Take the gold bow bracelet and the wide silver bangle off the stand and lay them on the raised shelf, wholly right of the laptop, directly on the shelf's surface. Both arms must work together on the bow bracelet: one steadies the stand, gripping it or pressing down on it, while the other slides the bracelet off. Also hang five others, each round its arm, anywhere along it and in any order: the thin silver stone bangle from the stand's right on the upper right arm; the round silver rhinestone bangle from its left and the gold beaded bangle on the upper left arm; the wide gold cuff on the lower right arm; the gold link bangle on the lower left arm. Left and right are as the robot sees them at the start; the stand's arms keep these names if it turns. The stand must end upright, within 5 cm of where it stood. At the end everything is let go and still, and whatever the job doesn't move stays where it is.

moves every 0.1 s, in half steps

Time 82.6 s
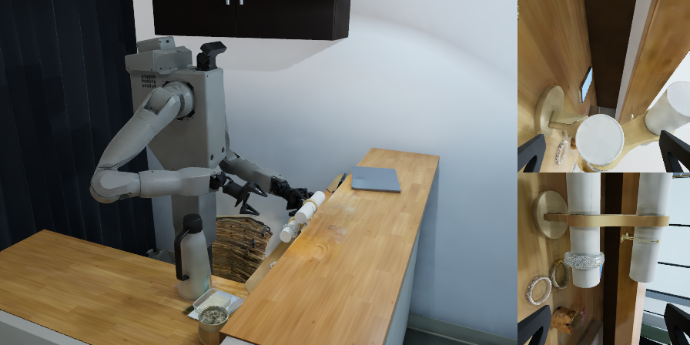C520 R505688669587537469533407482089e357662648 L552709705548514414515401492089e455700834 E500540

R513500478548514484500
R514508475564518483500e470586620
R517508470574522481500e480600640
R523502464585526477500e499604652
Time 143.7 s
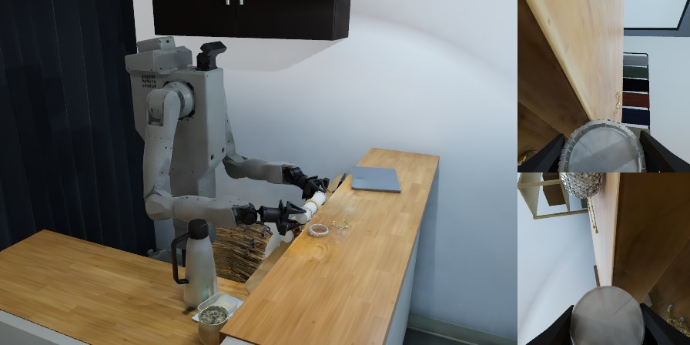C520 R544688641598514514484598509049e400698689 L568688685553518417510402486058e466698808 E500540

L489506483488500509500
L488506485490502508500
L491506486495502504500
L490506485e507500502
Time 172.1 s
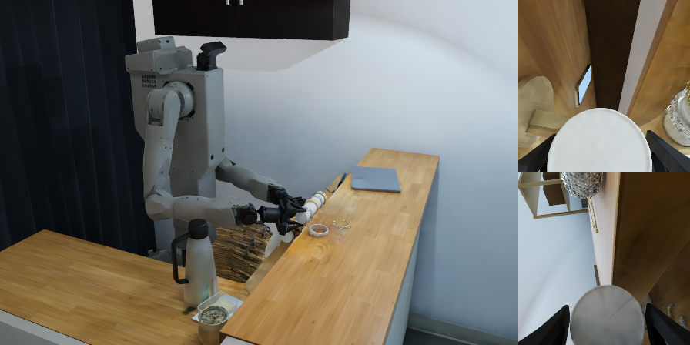C520 R544688641598514515484598509067e400698689 L550711685552514416515401493073e448701811 E500540

R502498499500500500519 L500504500500500500511
L498506501
R482498487 L508506521
R463496475 L518504542
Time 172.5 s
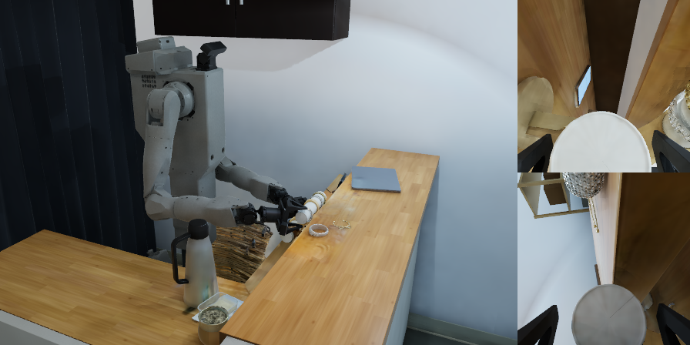C520 R543687640598513515485598510077e398698690 L552711687552514416516401493078e448702812 E500540

R430488490 L509498559
R404482510 L490494564
R404476529 L443488558
R414480528 L410488551
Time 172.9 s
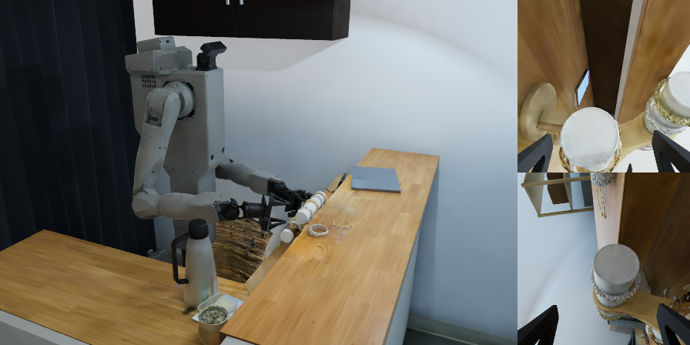C520 R526683641598514515485598510077e386698691 L549707699552513416515401493078e444702822 E500540

R467492504 L415486547
R512504481 L433486544e455496562
R531506475 L489492528e496498534
R529500485 L532502511
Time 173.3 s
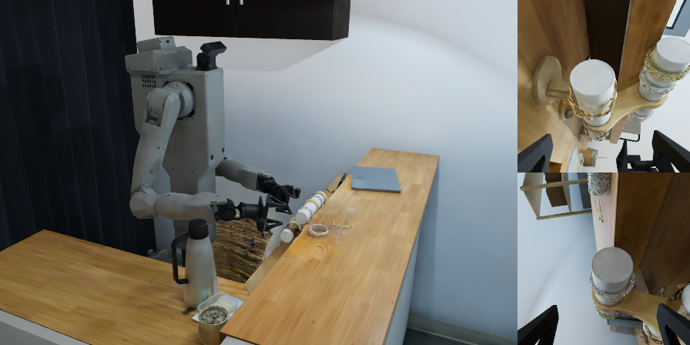C520 R525683638598515514484598510077e384697691 L539706706551515416516402492078e437702831 E500540

R515500494 L543508501
R506500500 L527502492
L510500492
L500502494
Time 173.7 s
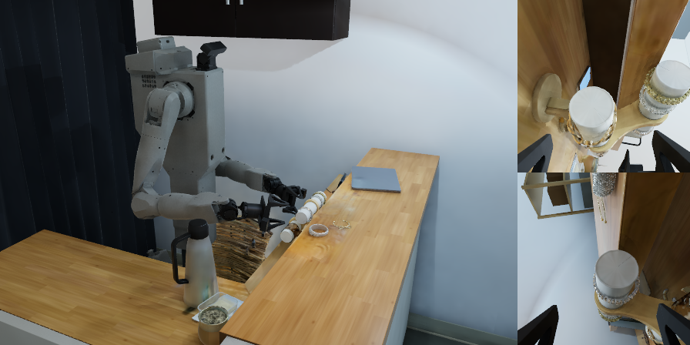C520 R527682638598514514485598510077e386697690 L545706706552515416515401492078e441702830 E500540

L497502497
L495502498
L495502498
L497500499
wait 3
E200510
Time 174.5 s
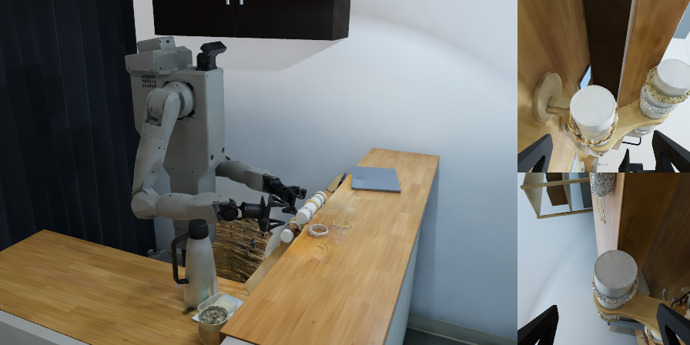C520 R527683638598514514484598510077e386697690 L545706705552515416515401492078e441702829 E494540

E200510
E237504
E310500
E382500
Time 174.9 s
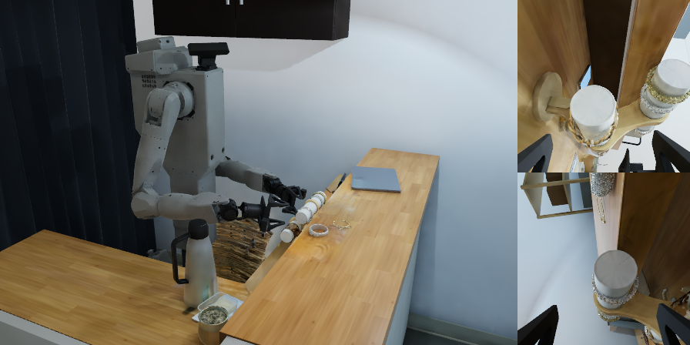C520 R527683638598514514484598510077e386697690 L545706705552515416515401492078e441702829 E449542

E453500
E494500
hold
hold
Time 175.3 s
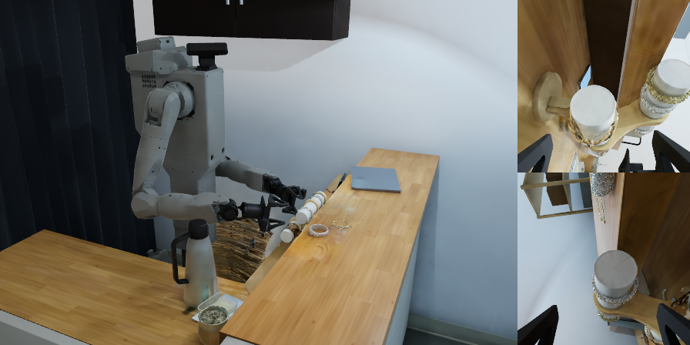C520 R527683638598514514484598510077e385697690 L545706705552515416515401492078e441702829 E440542

R487492496490508500512
R475486492477514502512
R463476494467520502507
R453476488461526503500
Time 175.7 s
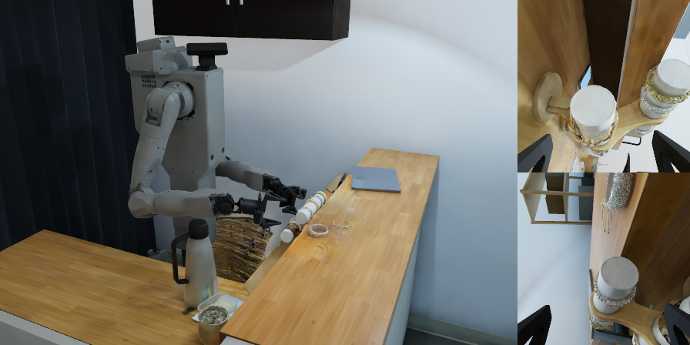C520 R523679636598518501482598492089e381697692 L545706705552515416515401492078e441702829 E440542

R449476489459528505500
R449476491461526505500
R445476489460526507500
R444476484460528509500
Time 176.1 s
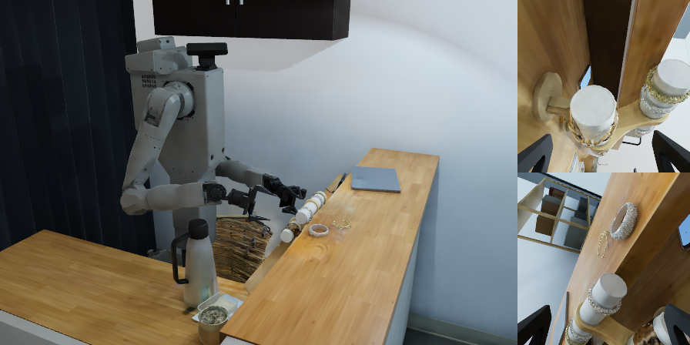C520 R513674633595519476473590466089e371696697 L545706705552515416515401492078e441702829 E440542

R440478484461528512500
R438480485463528514500
R434484485462528518500
R432486484464528520500
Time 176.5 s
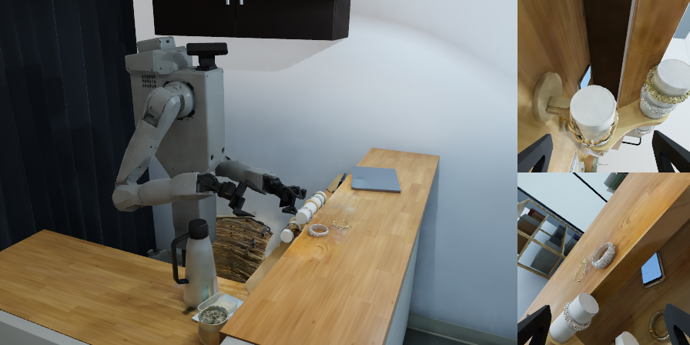C520 R500670628585520452455574450089e361693701 L545706705552515416515401492078e441702829 E440542

R428488484466528521500
R427488485468528523500
R426492483469528525500
R426490483469528525500
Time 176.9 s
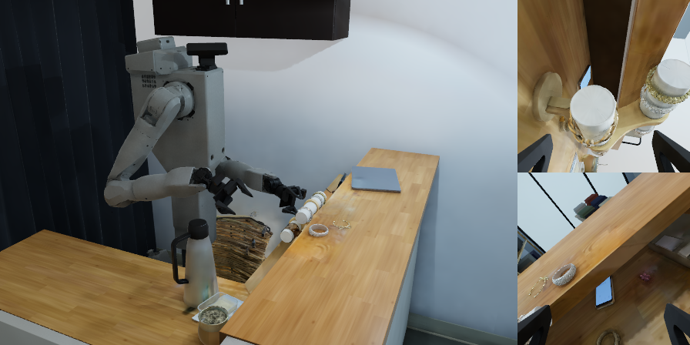C520 R485668624569519431432550446089e352689703 L545706705552515416515401492078e441702829 E440542

R421494478471528525500
R417498478473530528500
R409504474479530529500e476492545
R409506472481530527500e488502561
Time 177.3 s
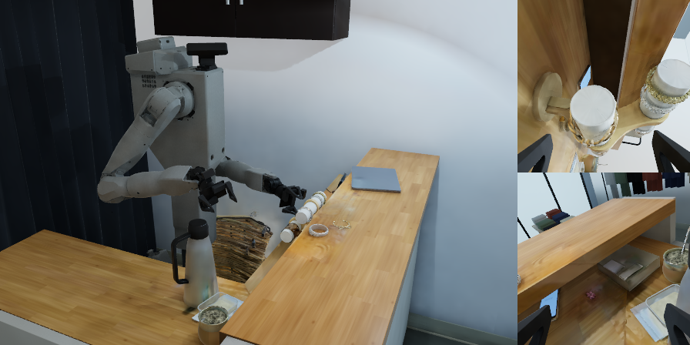C520 R469666618549516415414524455089e345686706 L545706705552515416515401492078e441702829 E440542

R406514470490530525500
R408522466494530525500
R417516461494526523500e516514560
R432512460495524519500e539526570
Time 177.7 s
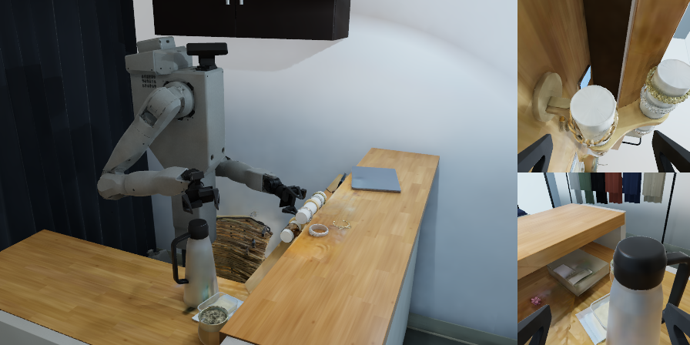C520 R452668612530517406405505471089e345686714 L545706705552515416515401492078e441702829 E440542

R446518462498524514500e556534564
R467516468501518508500
R487506482502508502500
R493496491e518510511
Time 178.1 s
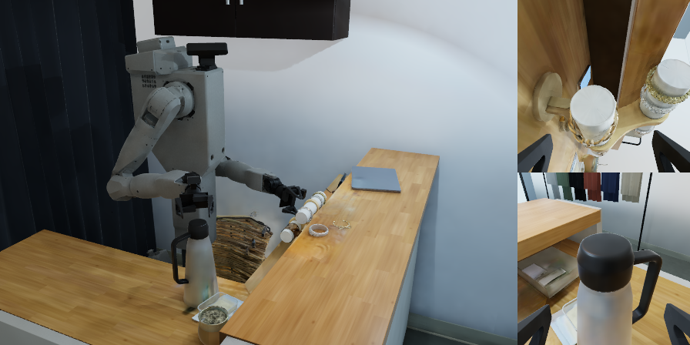C520 R446671607520518404402500480089e352690721 L545706705552515416515401492078e441702829 E440542

Re514506515
hold
hold
hold
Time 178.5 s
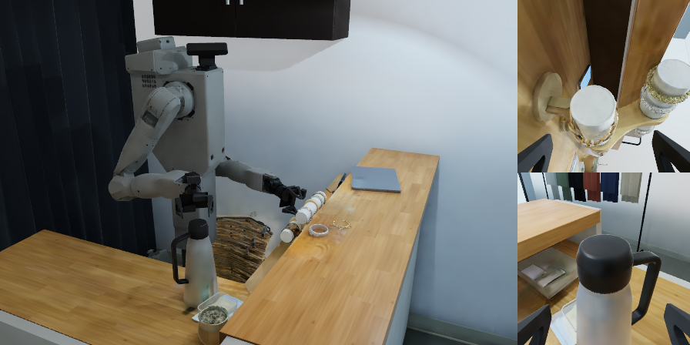C520 R446671606519518404402500480089e354692722 L545706705552515416515401492078e441702829 E440542

hold
R511506473496512499500
R523512447492524499500
R529510450494522497500e620546508
R527502458494516497500e624540523
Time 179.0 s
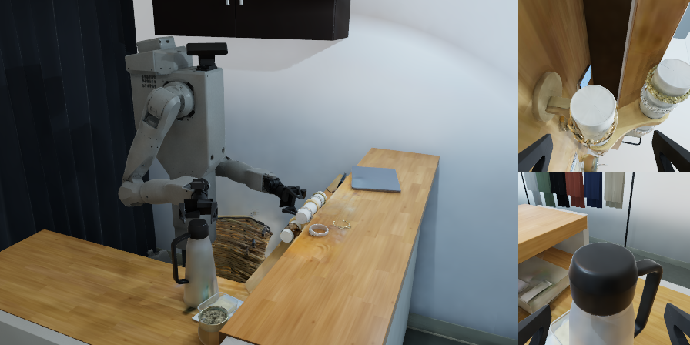C520 R449672598507513401400498493089e367697720 L545706705552515416515401492078e441702829 E440542

R510506463497520495500e613532527
R508516463498518498500
R509510469496514497500
R502502474496510499500e565510511
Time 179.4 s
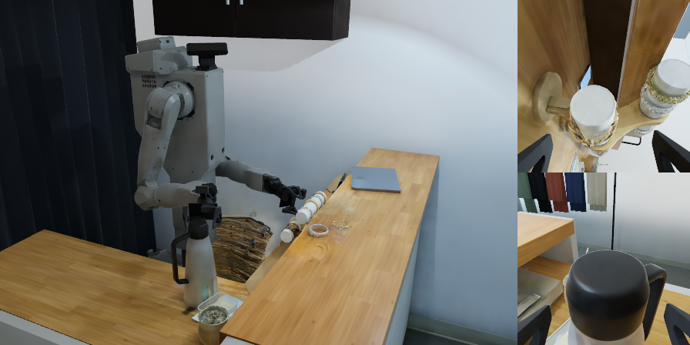C520 R450674592496511401400499503089e383701722 L545706705552515416515401492078e441702829 E440542

R500500478496508499500e565510521
R502504486501508496500
R510508490500504498500
R503502484498504500500
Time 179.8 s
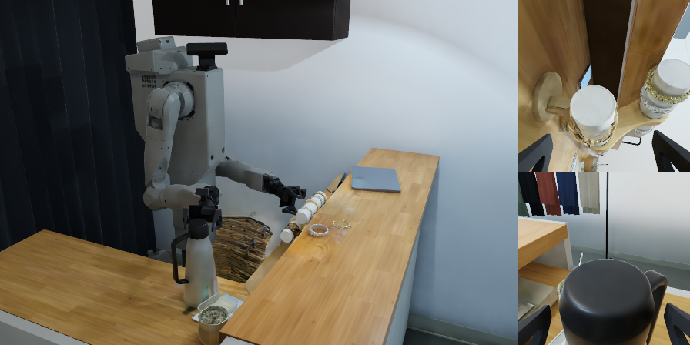C520 R450674588492510401400500508089e392702724 L545706705552515416515401492078e441702829 E440542

R501502484498506500500e537502506
R500500486e543502511
R505498495
R506502501
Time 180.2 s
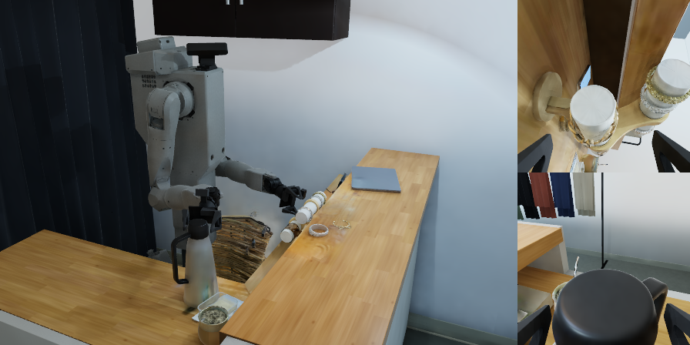C520 R450673586489509401401500511089e396702724 L545706705552515416515401492078e441702829 E440542

hold
hold
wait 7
R502500500500500502460
R504500501500500502460
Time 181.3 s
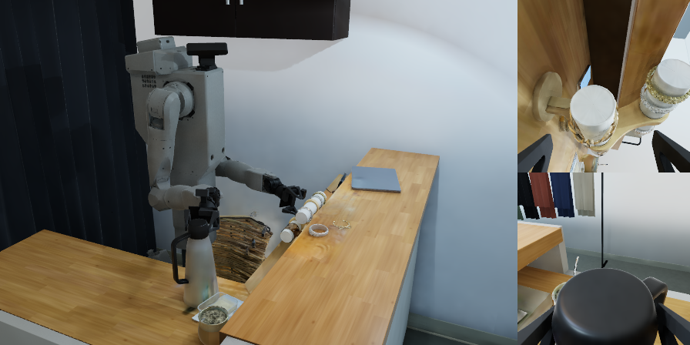C520 R450674586489509401401500511073e396702724 L545706705552515416515401492078e441702829 E440542

R502502500500500500460
R500502500500502500460e510500504
R502502500500502500460e510500504
R500502500500502500460
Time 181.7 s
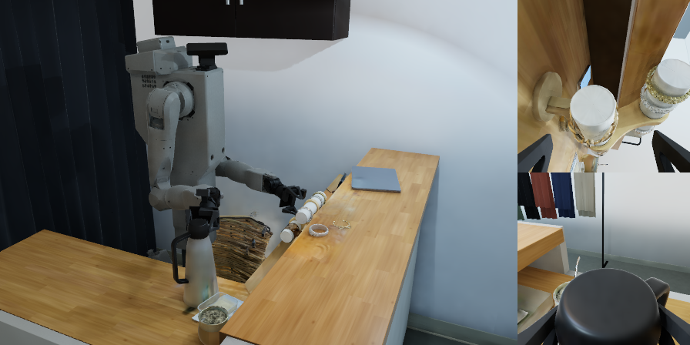C520 R450673586489508401401500511071e397702725 L545706705552515416515401492078e441702829 E440542

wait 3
R500498500
R500492502
R499486504
R499482504
R499486504
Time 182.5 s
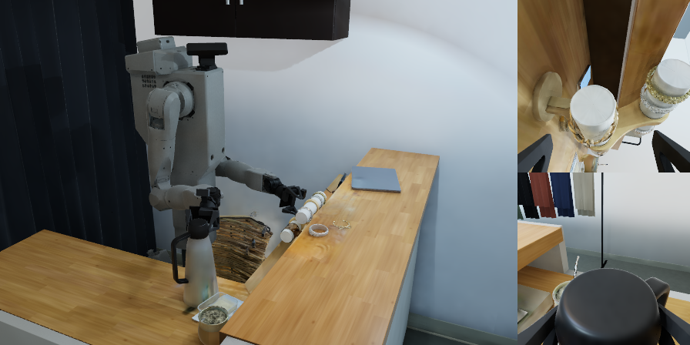C520 R450674586489509401401500511071e397702725 L545706705552515416515401492078e441702829 E440542

R500486502e510500504
R498486502e510500504
R500486502
R500488502
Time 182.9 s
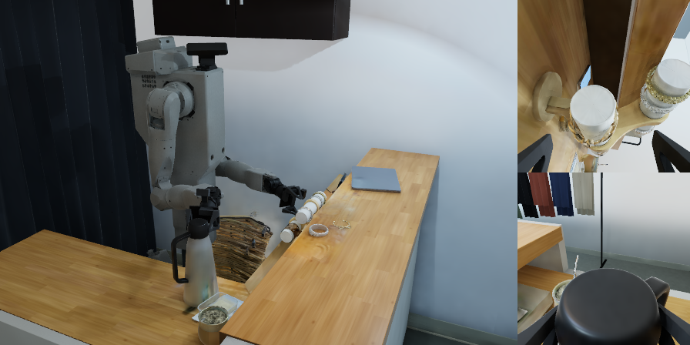C520 R450674586488510401401500512071e398702726 L545706705552515416515401492078e441702829 E440542

R500486500
R500488500
R500488500
R500490500
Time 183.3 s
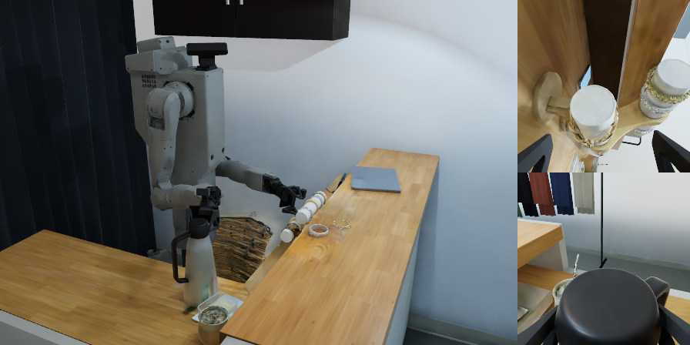C520 R450674587489510401401499511071e399702726 L545706705552515416515401492078e441702829 E440542

R500492500
R500492500
R498484502498498500490
R497476504500496500490
R492474509498488500490
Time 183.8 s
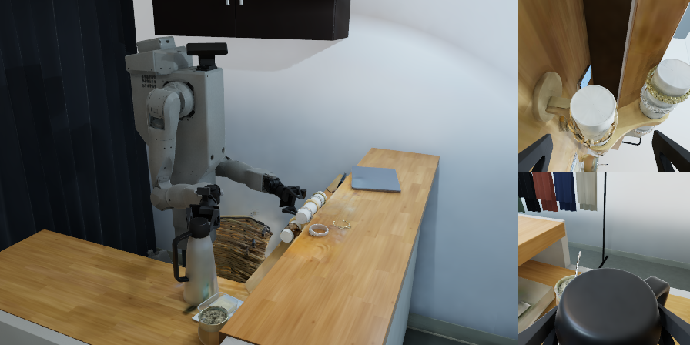C520 R451673588492513401400498508071e397702726 L545706705552515416515401492078e441702829 E440542

R487472514494482497490
R483472515492480497490
R477474514492482499490
R482474513492482499490e413490487
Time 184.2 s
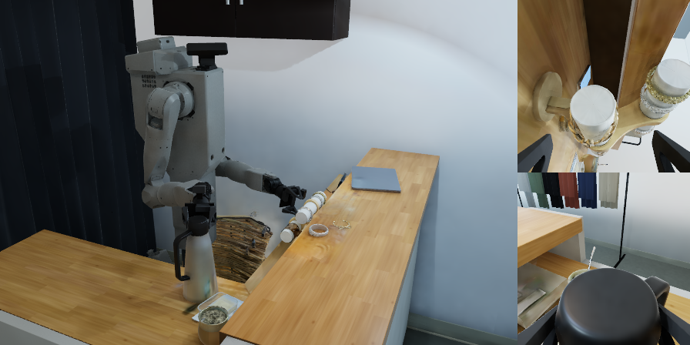C520 R449673591506514401400499493071e386701728 L545706705552515416515401492078e441702829 E440542

R482474513492482497490e405486484
R485474514492480499490
R485474516492480499490
R483476515492480497490
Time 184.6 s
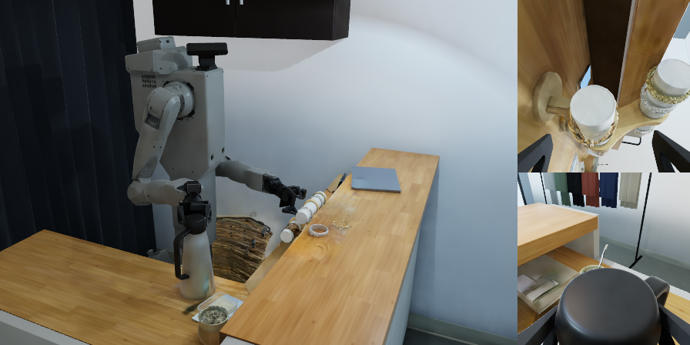C520 R447673594521515403402499479071e371698728 L545706705552515416515401492078e441702829 E440542

R485476516493480495490e416474492
R486484512493482495490e420474490
R490490510492484497490
R491488505492492497490
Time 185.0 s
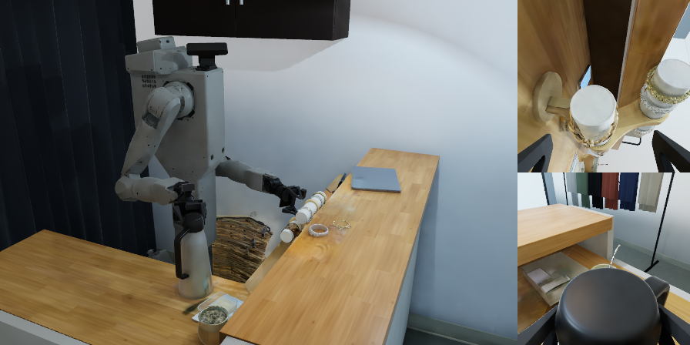C520 R445673597532513406405499468071e359694728 L545706705552515416515401492078e441702829 E440542

R494494501494498497490
R496498497
R496502497e481492491
R496504497e480492488
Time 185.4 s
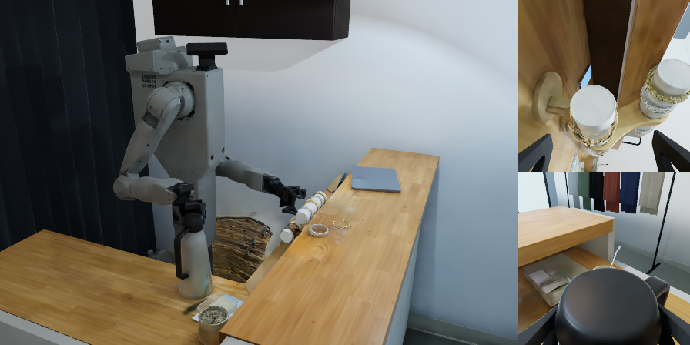C520 R445674598532511406405500467071e357693728 L545706705552515416515401492078e441702829 E440542

R499508496
R499514496
R497512495
R495510495
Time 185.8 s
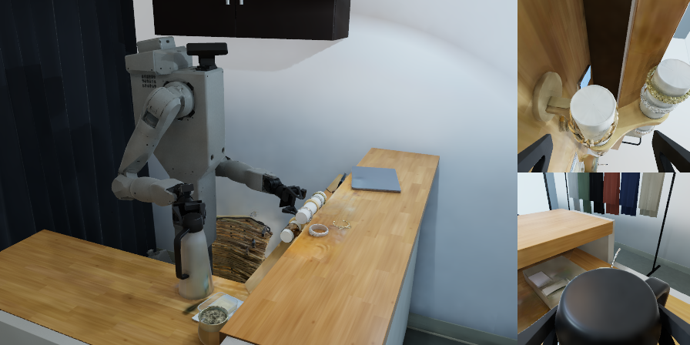C520 R445674597532509406405500467071e356692727 L545706705552515416515401492078e441702829 E440542

R496512497
R498512498
R496510497
R496508497
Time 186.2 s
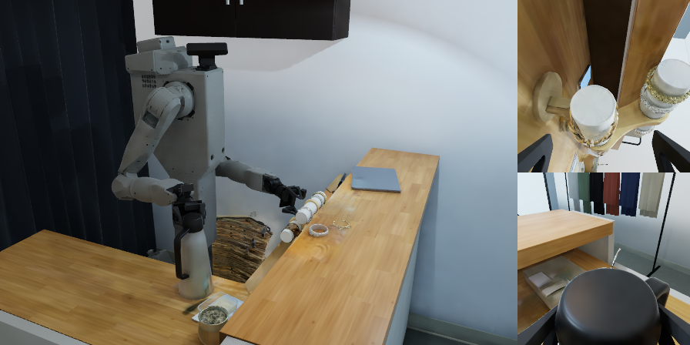C520 R445674597532509406405500467071e355692727 L545706705552515416515401492078e441702829 E440542

R500506498
R500504498
R500504500
R500506500
R500504500
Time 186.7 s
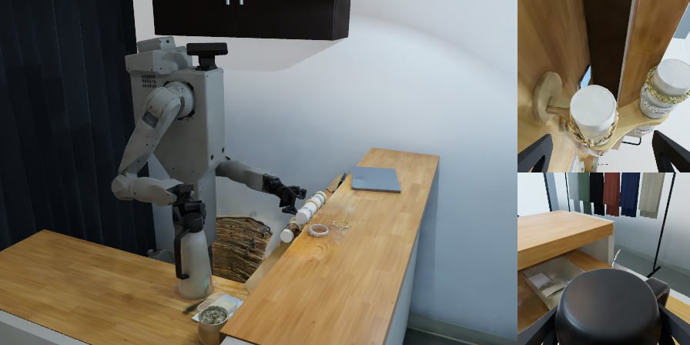C520 R445674597533509406405500467071e355692727 L545706705552515416515401492078e441702829 E440542

R500504500502498500520
R500506500502498500520
R500504500502498500518
R496504499
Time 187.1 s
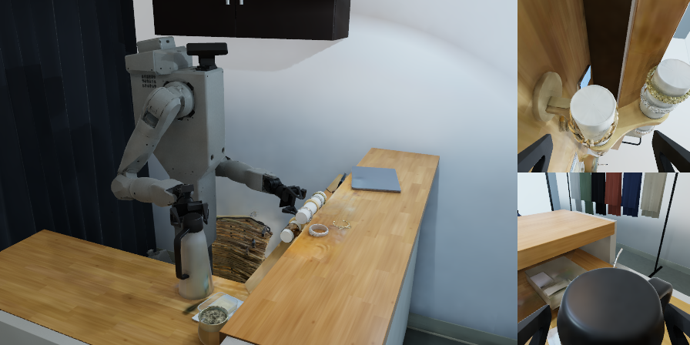C520 R445674597534509406406500466089e355692726 L545706705552515416515401492078e441702829 E440542

hold
hold
R492496525
R481492550
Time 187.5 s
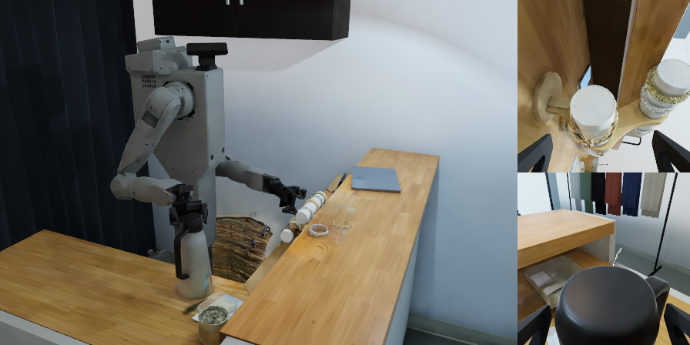C520 R444673599534509406406500466089e353691729 L545706705552515416515401492078e441702829 E440542

R475490575
R473494589
R488494593504498501500e447458560
R501492591504498503500e448458544
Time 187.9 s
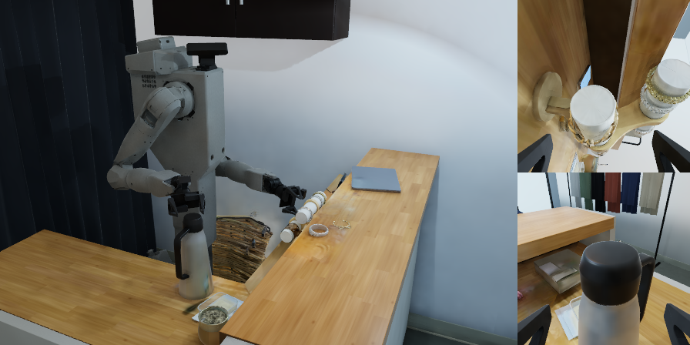C520 R441672616534511407406500466089e347685741 L545706705552515416515401492078e441702829 E440542

R538492575506492503500
R563492558508492503500
R584502533510496504500
R593506514510498502500e565550450
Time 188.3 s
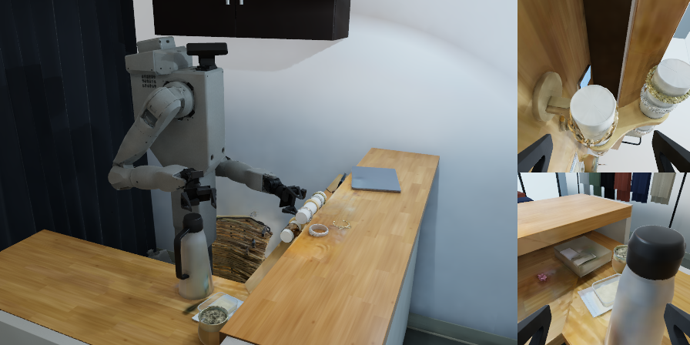C520 R453673627536518409407500463089e349686741 L545706705552515416515401492078e441702829 E440542

R595510492510504502500e587556444
R593522479510506502500
R593528469512512502500
R597536468514512502500e645550482
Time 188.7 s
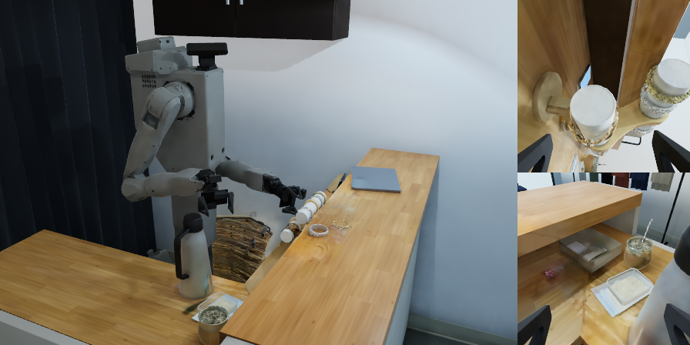C520 R468678623532525409405500467089e366695733 L545706705552515416515401492078e441702829 E440542

R594540459514516502500e654544488
R597546456516518503500e662536491
R592556449518518503500e662526491
R587564442520520503500e662518489
